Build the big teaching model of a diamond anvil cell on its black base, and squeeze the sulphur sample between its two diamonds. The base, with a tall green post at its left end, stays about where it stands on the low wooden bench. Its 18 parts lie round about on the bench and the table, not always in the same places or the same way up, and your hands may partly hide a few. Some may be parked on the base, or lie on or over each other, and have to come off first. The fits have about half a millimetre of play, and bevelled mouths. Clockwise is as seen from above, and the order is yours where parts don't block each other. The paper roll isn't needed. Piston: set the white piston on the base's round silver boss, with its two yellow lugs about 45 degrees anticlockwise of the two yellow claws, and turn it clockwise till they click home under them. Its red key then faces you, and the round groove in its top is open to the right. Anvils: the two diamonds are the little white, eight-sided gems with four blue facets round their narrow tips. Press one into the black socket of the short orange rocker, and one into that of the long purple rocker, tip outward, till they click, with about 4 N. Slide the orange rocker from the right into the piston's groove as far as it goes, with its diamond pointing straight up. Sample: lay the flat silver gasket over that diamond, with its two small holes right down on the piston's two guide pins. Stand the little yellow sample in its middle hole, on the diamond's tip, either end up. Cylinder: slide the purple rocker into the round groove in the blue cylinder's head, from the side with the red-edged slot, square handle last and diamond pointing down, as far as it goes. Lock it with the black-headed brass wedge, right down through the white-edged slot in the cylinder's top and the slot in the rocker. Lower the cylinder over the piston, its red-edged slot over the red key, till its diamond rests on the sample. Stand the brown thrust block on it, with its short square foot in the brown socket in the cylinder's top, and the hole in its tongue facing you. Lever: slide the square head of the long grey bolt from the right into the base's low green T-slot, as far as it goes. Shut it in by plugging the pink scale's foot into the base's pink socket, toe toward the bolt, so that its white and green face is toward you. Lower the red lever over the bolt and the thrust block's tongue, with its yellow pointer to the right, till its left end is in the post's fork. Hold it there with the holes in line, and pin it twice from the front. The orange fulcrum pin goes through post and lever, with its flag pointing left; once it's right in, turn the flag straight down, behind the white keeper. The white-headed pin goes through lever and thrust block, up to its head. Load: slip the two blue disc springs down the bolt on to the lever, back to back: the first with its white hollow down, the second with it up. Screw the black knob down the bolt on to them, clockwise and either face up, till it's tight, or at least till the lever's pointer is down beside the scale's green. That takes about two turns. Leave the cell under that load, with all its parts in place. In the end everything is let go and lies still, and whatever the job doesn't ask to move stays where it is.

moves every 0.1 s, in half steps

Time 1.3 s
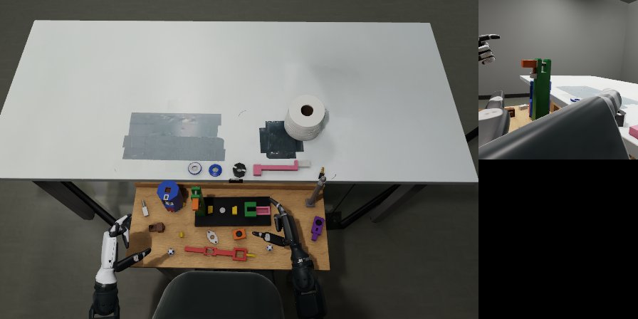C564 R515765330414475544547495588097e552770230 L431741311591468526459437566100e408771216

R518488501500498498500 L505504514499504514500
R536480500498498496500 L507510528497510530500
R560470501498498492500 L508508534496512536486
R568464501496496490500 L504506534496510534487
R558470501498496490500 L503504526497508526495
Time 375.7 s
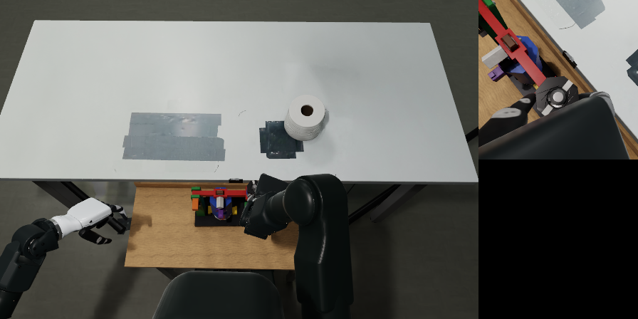C564 R508746344463584540568494573044e531653304 L417741313569561462550497586062e359718246

R486496501502536498490e405488478
R484494501502534496490
R486496501502534496490
R490496502502536496490e421502476
R490496502502536498490e417502472
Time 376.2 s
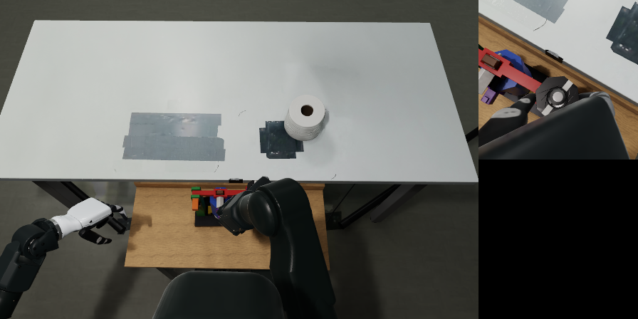C564 R507746345478584550588495548044e515653301 L417741313569561462550497586062e359718246

R486496503504534496490
R486496503504518496535
R488496503502502498535
R496496500500498500523
R500498500500500498505
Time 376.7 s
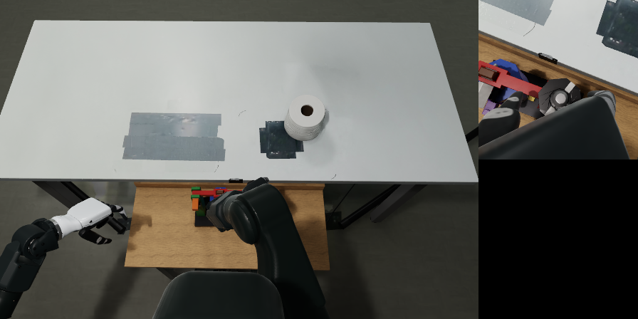C564 R505746346487584553594493534070e507654298 L417741313569561462550497586062e359718246

hold
hold
hold
R500494500500484500500
R500492498500468500500
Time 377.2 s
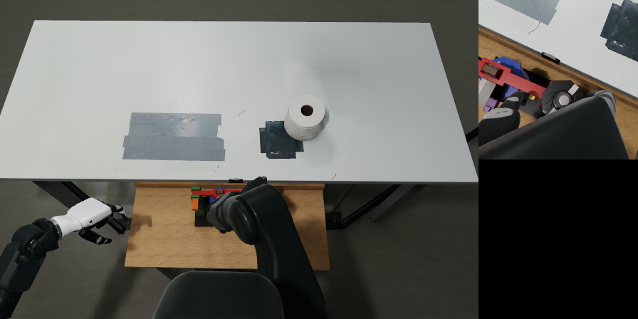C564 R504745345483584552590492542070e507653298 L417741313569561462550497586062e359718246

R506492496500462500500e518474493
R512492495500464502500e520474495
R512492497500464500500
R510494498500462500500
R512498499500464500500
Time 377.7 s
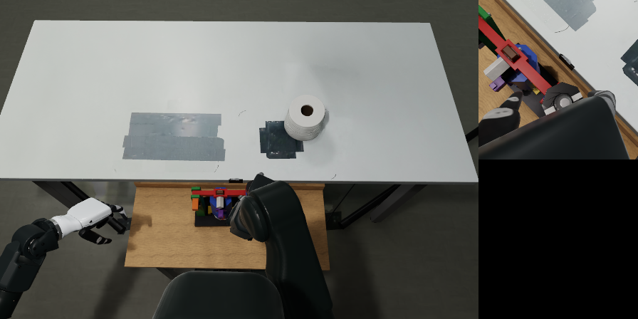C564 R505744344468584544572491569070e512649298 L417741313569561462550497586062e359718246

R516500499498466502500
R514502499498464502500e579498520
R514502499498464502500e591502524
R518504501498468504500
R520504501498468502500
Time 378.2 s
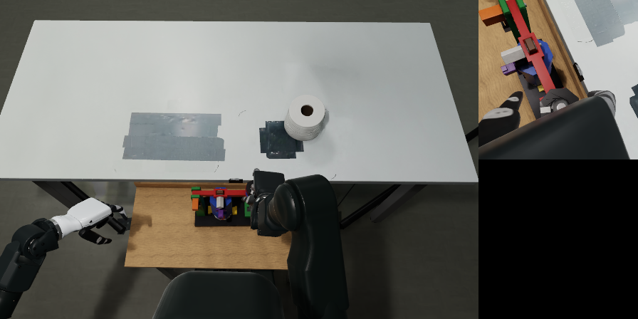C564 R505743344454583530542490590070e527648301 L417741313569561462550497586062e359718246

R518506499496468500500e585508512
R512504499498466502500e593512510
R516500507498468504500
R521500511498468502500
R515500511500466502500e576516501
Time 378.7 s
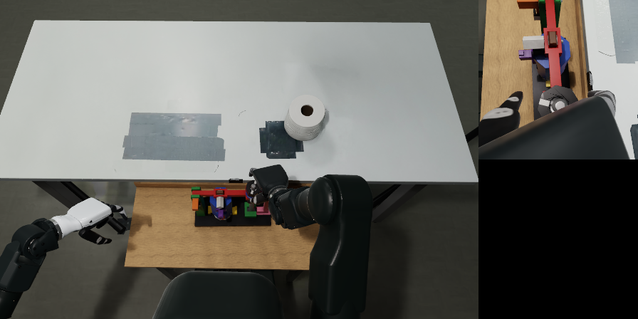C564 R507743344447584509504491600070e543649302 L417741313569561462550497586062e359718246

R512504507500466502500e580524502
R516508507498470504500
R520512509498468502500
R514514505498466500500e558532501
R514516503500466500500e560540501
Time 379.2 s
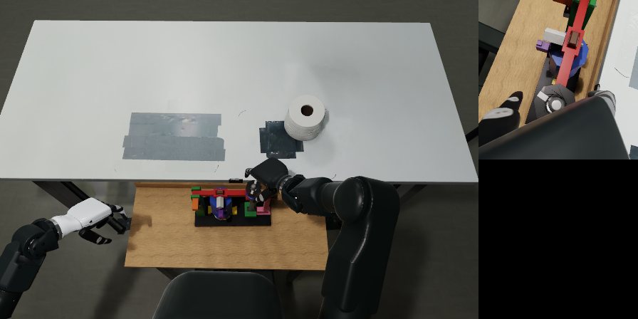C564 R508744345447584491470491595070e556654303 L417741313569561462550497586062e359718246

R514510503498484504500
R516510505
R506504502
hold
hold
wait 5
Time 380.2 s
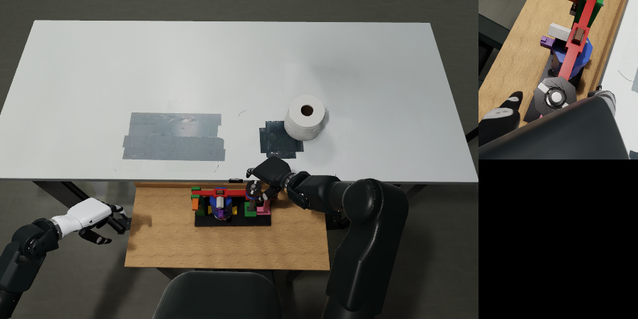C564 R510746345447584488466492594070e560657303 L417741313569561462550497586062e359718246

R500498500500498500460
R500494500500498500460
R500494502500500500473
R500496502502500500484e518506497
R498498500502516500484e522508497
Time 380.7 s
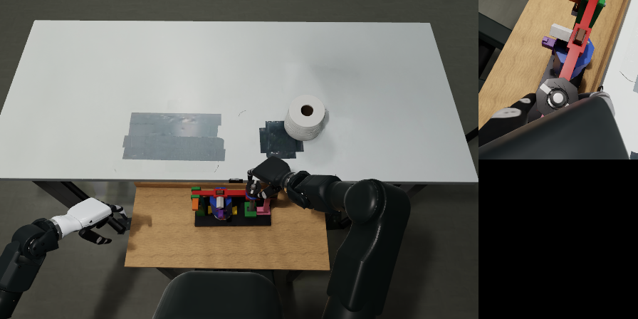C564 R510745345447584488467492594044e561657303 L417741313569561462550497586062e359718246

R496498498500532502484
R496500494498538502490
R496500494500538500490
R496498494502538500490
R492498494502536500490
